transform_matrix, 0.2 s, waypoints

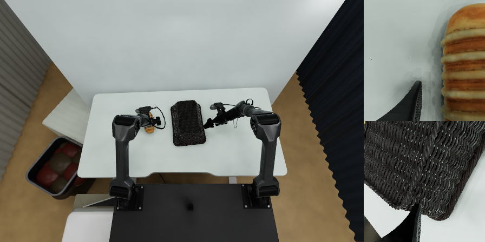R 393 -124 92, -3 59 -80, 44 -71 -54, 99. L 450 259 18, 42 10 -90, 20 -98 -2, 99. Camera -145 36 1144, 47 1 -88, -1 -100 -1
right matrix: 0.896 0.442 -0.032 0.393 0.373 -0.714 0.593 -0.124 0.239 -0.543 -0.805 0.092; gripper: 0.099
left matrix: 0.885 0.198 0.422 0.450 0.171 -0.980 0.101 0.259 0.434 -0.017 -0.901 0.018; gripper: 0.099

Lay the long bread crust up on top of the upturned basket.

right matrix: 0.897 0.441 -0.032 0.393 0.373 -0.714 0.592 -0.124 0.238 -0.543 -0.805 0.092; gripper: 0.100
left matrix: 0.879 0.200 0.433 0.455 0.174 -0.980 0.101 0.258 0.445 -0.013 -0.896 0.016
